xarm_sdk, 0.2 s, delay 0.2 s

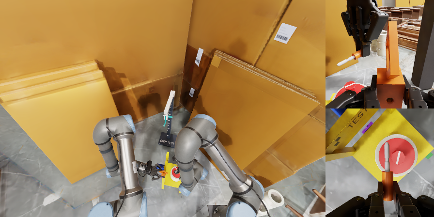R 349 -105 384, 4 11 -99, 55 -83 -6, 15. L 322 22 388, -20 -95 -26, -98 20 0, 33. Camera -73 52 1576, 70 -1 -72, 0 -100 2
right.set_servo_cartesian([349.1, -105.4, 383.6, -176.3, -5.4, 33.4])
right.set_gripper_position(147)
left.set_servo_cartesian([322.3, 21.7, 388.5, -179.9, -75.0, -102.0])
left.set_gripper_position(318)

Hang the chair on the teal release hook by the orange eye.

right.set_servo_cartesian([272.3, -72.6, 395.0, -179.8, -10.2, 74.5])
right.set_gripper_position(0)
left.set_gripper_position(2)
